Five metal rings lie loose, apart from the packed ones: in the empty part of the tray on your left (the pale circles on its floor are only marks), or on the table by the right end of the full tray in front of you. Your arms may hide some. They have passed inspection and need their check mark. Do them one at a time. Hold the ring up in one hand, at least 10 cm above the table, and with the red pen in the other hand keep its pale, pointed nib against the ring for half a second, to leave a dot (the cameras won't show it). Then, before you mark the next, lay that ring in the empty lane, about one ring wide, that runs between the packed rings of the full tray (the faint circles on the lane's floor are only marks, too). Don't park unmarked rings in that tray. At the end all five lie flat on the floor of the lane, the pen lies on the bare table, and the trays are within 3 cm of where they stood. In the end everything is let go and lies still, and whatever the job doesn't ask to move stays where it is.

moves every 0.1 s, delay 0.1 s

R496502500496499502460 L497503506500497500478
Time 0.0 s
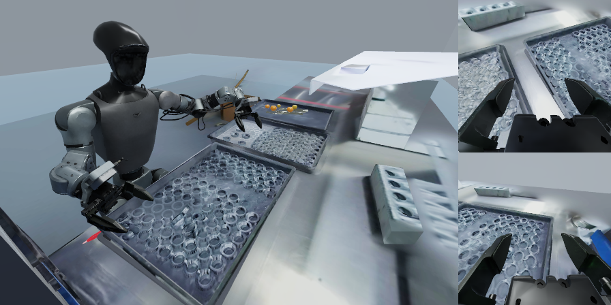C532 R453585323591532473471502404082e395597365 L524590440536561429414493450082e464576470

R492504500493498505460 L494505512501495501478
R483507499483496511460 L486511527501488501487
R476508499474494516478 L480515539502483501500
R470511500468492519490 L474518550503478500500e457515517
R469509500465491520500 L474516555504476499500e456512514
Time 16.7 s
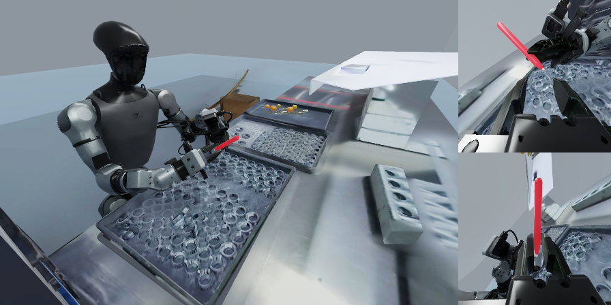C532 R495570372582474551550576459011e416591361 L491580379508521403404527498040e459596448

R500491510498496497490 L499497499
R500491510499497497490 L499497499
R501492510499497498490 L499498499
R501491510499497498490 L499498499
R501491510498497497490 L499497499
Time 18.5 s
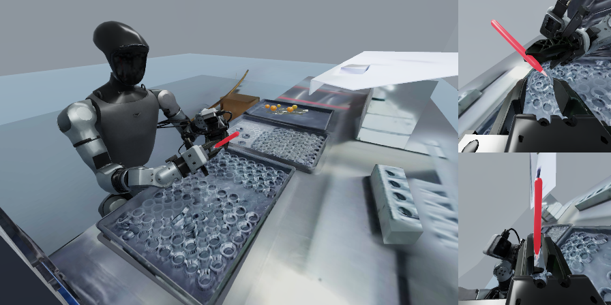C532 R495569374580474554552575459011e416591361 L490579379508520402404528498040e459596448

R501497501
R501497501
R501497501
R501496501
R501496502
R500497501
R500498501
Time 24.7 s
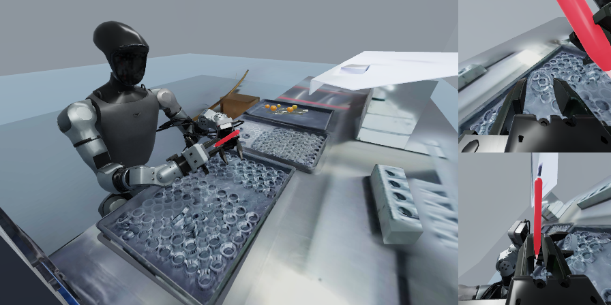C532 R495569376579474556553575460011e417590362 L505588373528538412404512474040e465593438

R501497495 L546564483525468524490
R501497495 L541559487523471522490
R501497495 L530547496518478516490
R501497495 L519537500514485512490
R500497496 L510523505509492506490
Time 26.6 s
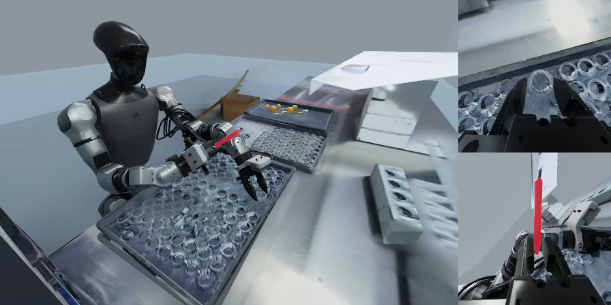C532 R496568375580473554553575459011e417590361 L524611363542573446423498436040e470578414

L504514503
L504515504
L503513503
L502513503
L501508503
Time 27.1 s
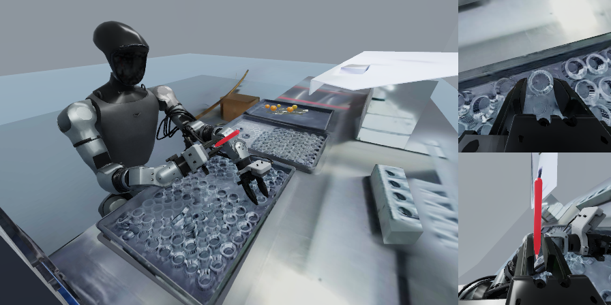C532 R496568375580473554553575459011e417590361 L525616363542573446423498436040e470579414

L501505503
L501502502
L500502502
L500502502
L501500502
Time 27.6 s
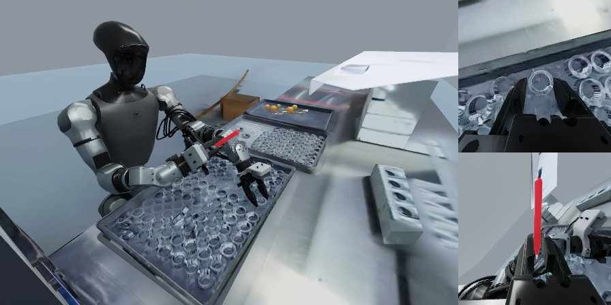C532 R496568375580473554553575459011e417590361 L525617364542573447423498436040e470579414

L500501502
L500501502
L500501502
L500501502
L500501502
L500501502
hold
L500501502
L500501502501500500514
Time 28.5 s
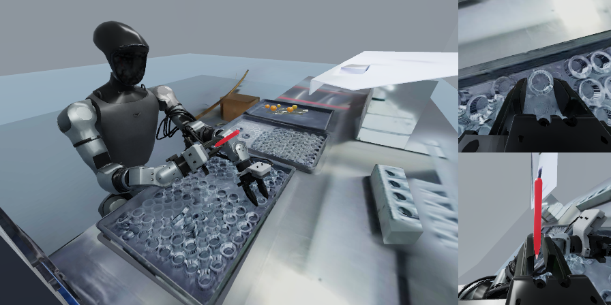C532 R496568375580473554553574459011e417590361 L525617364542573447423498436040e470579414

L500501501501500500507
L500501501501500500505
L500502502
hold
hold
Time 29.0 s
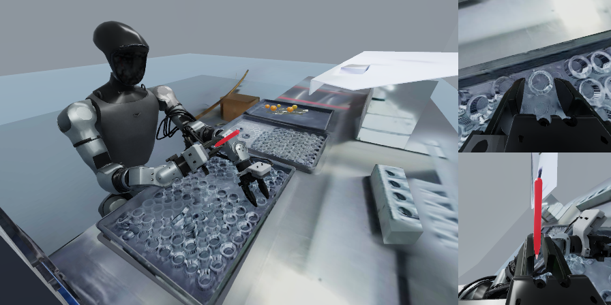C532 R496568375580473554553574459011e417590361 L525617364542573447423498436047e470579414

L500497502
L501492502
L500482502
L500473501
L501468513499501501500
L502469525496502502500
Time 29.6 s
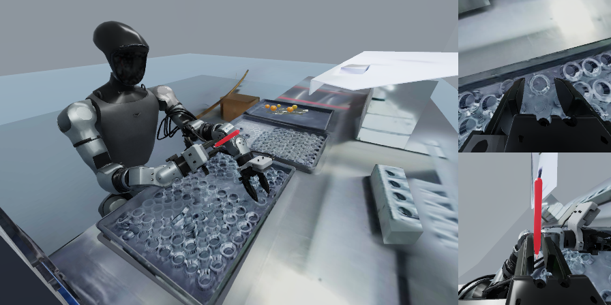C532 R496568375580473554553574459011e417590361 L525610364542573446423498436047e471578415

L503477547491503503500
L501486562486505505500
L500489570484505505500
L498488567483505505500
L497489567487502504500
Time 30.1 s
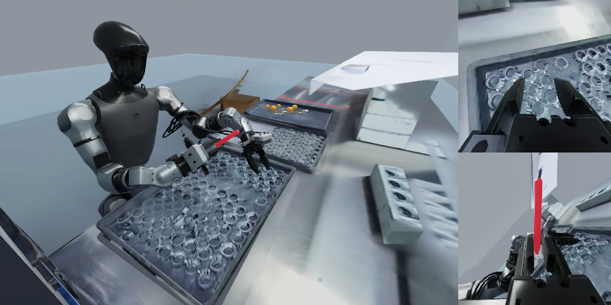C532 R496568375580473554553574459011e417590361 L528604394537567435422484440047e473584437

L497493570491498503500
L494497572496493502500
L492500572500490501500
L491501574504487500500
L490502576507485499500
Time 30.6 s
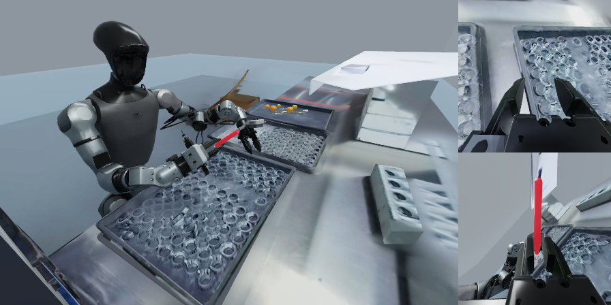C532 R496568375580473554553574459011e417590361 L526606423539567437428479434047e467585457

L490504577509484499500
L490504579510483499500
L492504581511482499500
L491505583511482499500
L492508575510484499500
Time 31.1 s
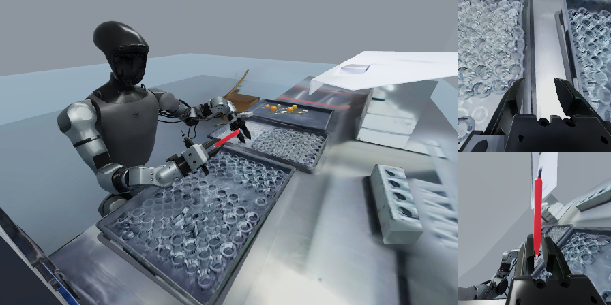C532 R496568375580473554553574459011e417590361 L520610455551575457445490417047e456585469

L492511566509486499500
L496514542506491499500
L496518525503494500500
L498512513502496501500
L497506510502497501500
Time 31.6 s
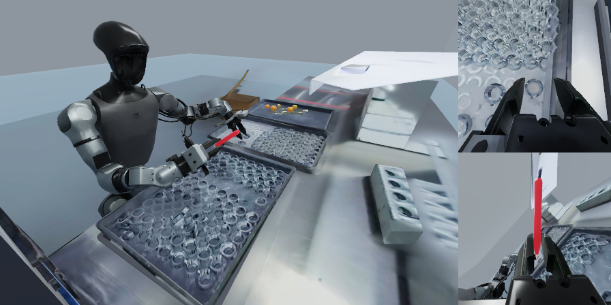C532 R496568375580473554553574459011e417590361 L519616473556577470456497410047e451585472

L497502509502498501500
L497501508
L497501508
L496501508
L496501508
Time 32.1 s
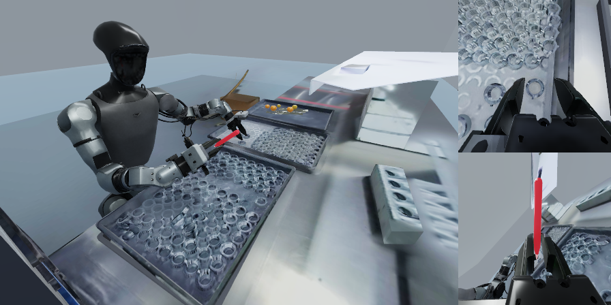C532 R496568375580473554553574459011e417590361 L519616473557577470456498410047e451585472

L496501508
L496502509
L496502509
L498501507
L498500506
L499500505
L499500505
L499500505
L498500506
L498500506
L499499505
L499499504
L499499504
L499500504
L499499504
L499499504
L499500504
L499499504
L499499504
L499500504
L499503505501499500513
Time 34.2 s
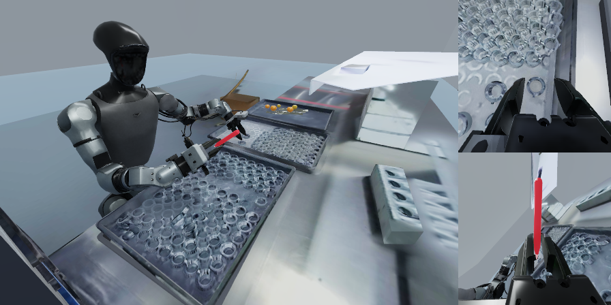C532 R496568375580473554553574459011e417590361 L518617474557577471457498410047e451585472

L499507505501499500513
L498515506501499501508
L497521506
L498521505
L498518504
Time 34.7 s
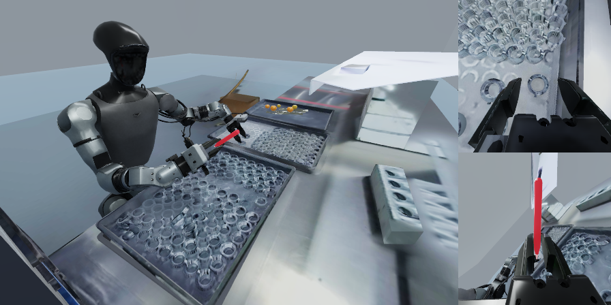C532 R496568375580473554553574459011e417590361 L518622475556578472458498409059e451586471

L499514503
L498511503
L499507503
L499504502
L499502502
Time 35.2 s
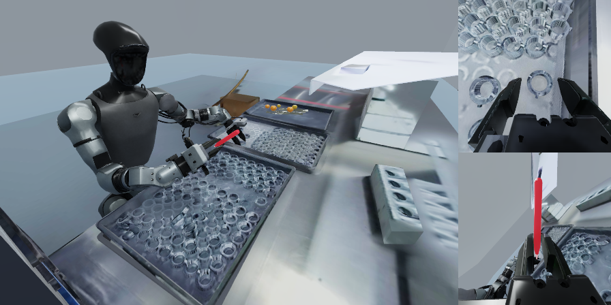C532 R496568375580473554553574459011e417590361 L518626476556578472458498409059e451588470

L498501502
L498501502
L498501502
L498501503
L498501503
L498501503
L498501503
L498501503
L499500502
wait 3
L500500501500500500460
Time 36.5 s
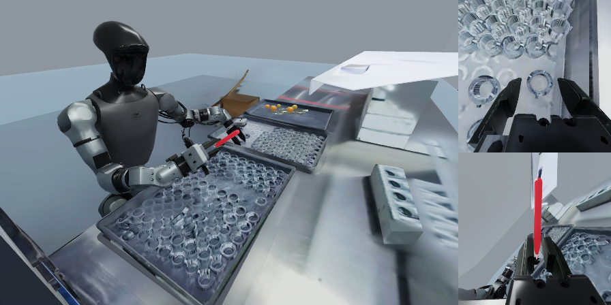C532 R496568375580473554553574459011e417590361 L518627476556578472458498409059e451588470

L500500501500500500460
L500500500500500500460
L500500500500500500460
L500500500500500500460
L500500500500500500460
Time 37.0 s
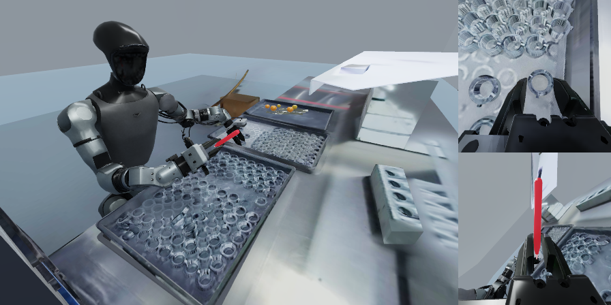C532 R496568375580473554553574459011e417590361 L518627476556578472458498409040e450588470

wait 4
L500495500
L500490500
L500476500
L502464499
L498457482497506496490
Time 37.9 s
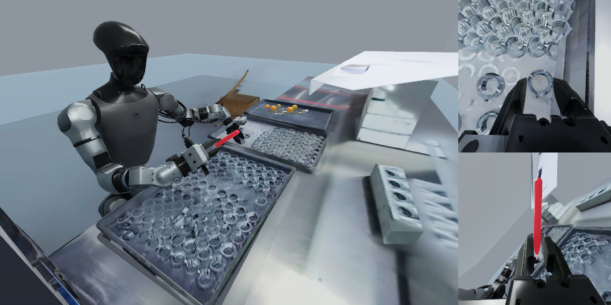C532 R496568375580473554553574459011e417590361 L517623477556579474459499409040e450587471

L494456465494512493490
L488462445491519489490
L484468434490523486490
L481472428489525485490
L481470428490526485490
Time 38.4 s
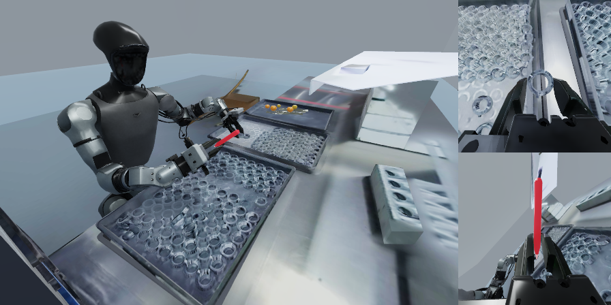C532 R496568375580473554553574459011e417590361 L513607459558568455440498420040e446588472

L481471427491527485490
L480472426491528485490
L479473425490528485490
L478473426490527486490
L477474426490527486490
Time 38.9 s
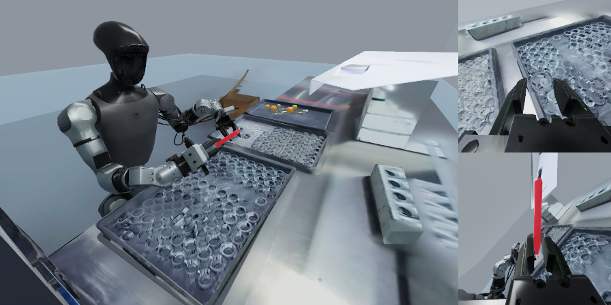C532 R496568375580473554553574459011e417590361 L505595429548548426415506448040e444593466

L477475427490527486490
L476476427490527486490
L475476427490528486490
L477478435491525488490
L480482442493522490490
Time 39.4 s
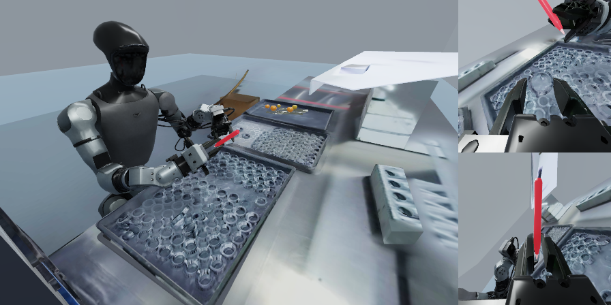C532 R496568375580473554553574459011e417590361 L496584399523528407404521483040e451596458

L486489462495515494490
L491494477497509496490
L495498489498504499490
L497497493
L499498496
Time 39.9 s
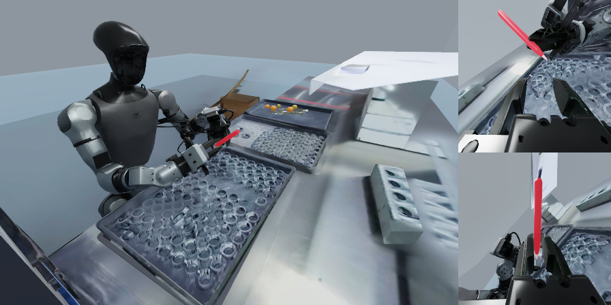C532 R496568375580473554553574459011e417590361 L492581386508522403404528498040e457596452

L499497497
L499497497
L499497497
L499497497
L499497497
L498497497
L498497497
L499497497
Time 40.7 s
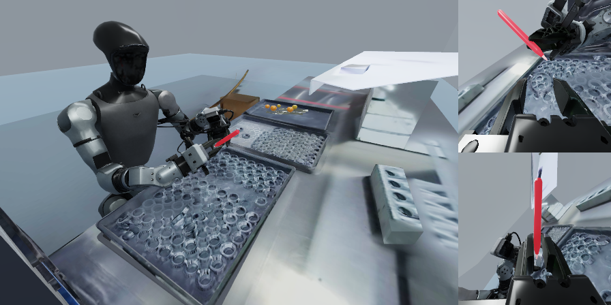C532 R496568375580473554553574459011e417590361 L492581386508522403404527498040e457596452

L499497498
L499497498
L499498498
L499498498
L499498498
L499498498
L499498498
L499498499
hold
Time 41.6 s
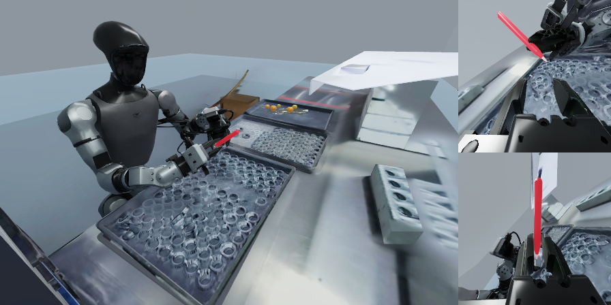C532 R496568375580473554553574459011e417590361 L492580386508521403404528498040e457596451

hold
L500498497
L500496494
L499495491
L499495491
L498496492
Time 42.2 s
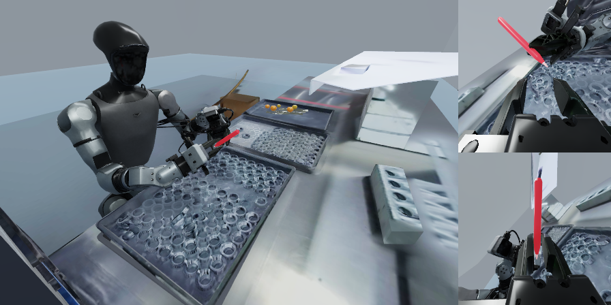C532 R496568375580473554553574459011e417590361 L491578384508520402404528498040e458596450

L498497493
L498497494
L498497494
L498498496
L498498497
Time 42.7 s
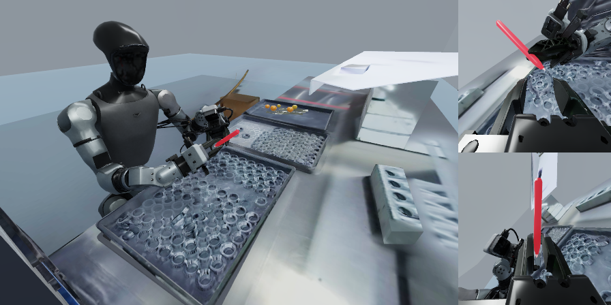C532 R496568374580473554553574459011e417590361 L491577381508521403404527498040e460595448

R500501502 L498498498
R500501502 L498498499
R500501502 L498498499
L499498499
L499498499
L499498499
L499498499
L499498499
L499498499
L499498499
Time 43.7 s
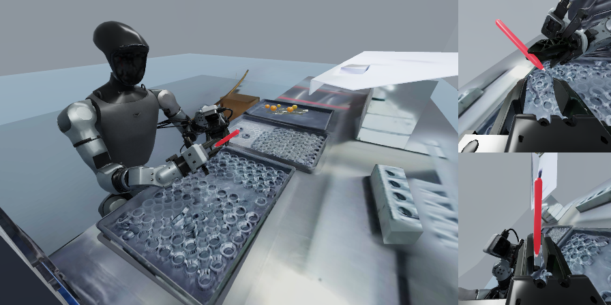C532 R496568374580473554553574459011e417590361 L491577381508521403404527498040e460595448

L499498499
L499498499
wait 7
L501502504
L502506508
L517526504511497505490
R500499498 L532544497521494511490
R500497497 L545563487533490517490
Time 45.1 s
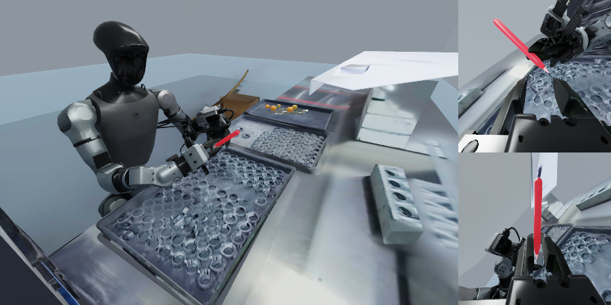C532 R496569376579474555553575460011e417590361 L493580381507525403404527500040e462594447

R500496495 L550575483539487522490
R500496495 L548575484539487521490
R500496495 L544575490538487520490
R500495496 L532559498529489515490
R500495495 L521546503521492511490
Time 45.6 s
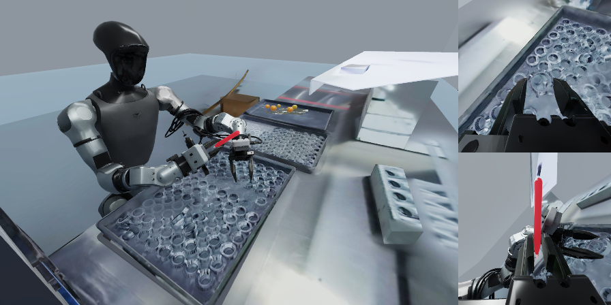C532 R496569376579475556552575460011e417590362 L511602369506568427400505496040e476581433

R500495495 L512527509512494506490
R500495496 L507514508506496503490
R500496495 L504506508503497501490
R500495495 L503503506
R500495495 L503503505
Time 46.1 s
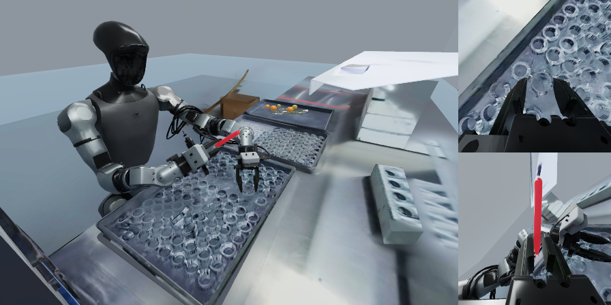C532 R496569376579475556552575460011e417590362 L514611369504577437400499492040e477577426

R500495495 L503503506
R500495495 L503503506502498501490
R500495495 L503503506502498501490
R500496496 L504503506502498501490
R500496498 L504502505
R500497499 L504502505
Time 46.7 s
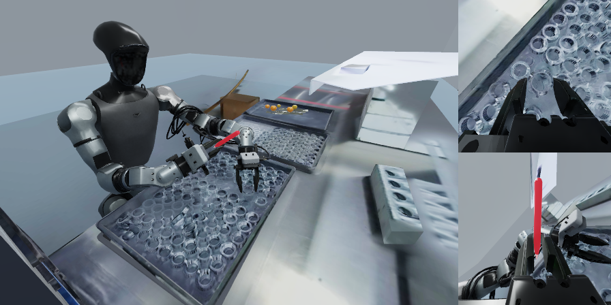C532 R496569375580474554552575459011e417590361 L514611369504578437400499492040e477577426

R500498499 L503502505
L503501505
L503501505
L503501505
L503502505
L503502505
L503501504
L503501504
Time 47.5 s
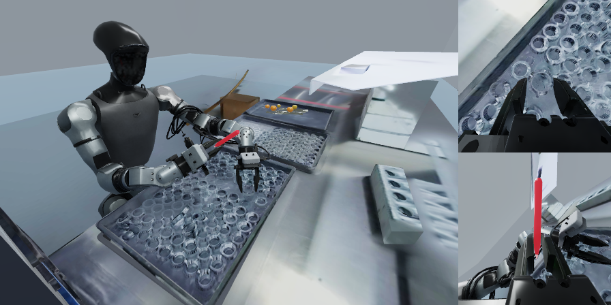C532 R496568375580473554553574459011e417590361 L514611370504578437400499492040e477576426

L503501504
L503501504
L503501504
L503501503
L503501504
L502500503
L502499502
L502500502
L502500503
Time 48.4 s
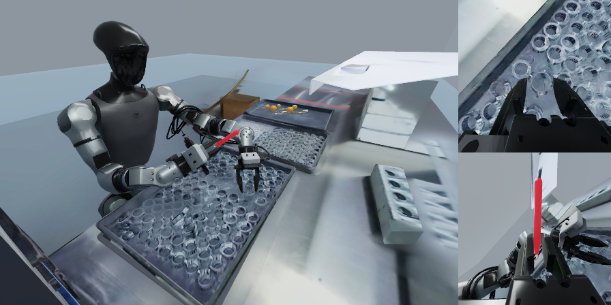C532 R496568375580473554553574459011e417590361 L515611370504578438400499492040e477576426

L502500503
L502500502
L502500502
L502500503
L502500503
L502500502
L502500503
L502501503
L503505503
L503508503
L503513503
L502515502
L502514502
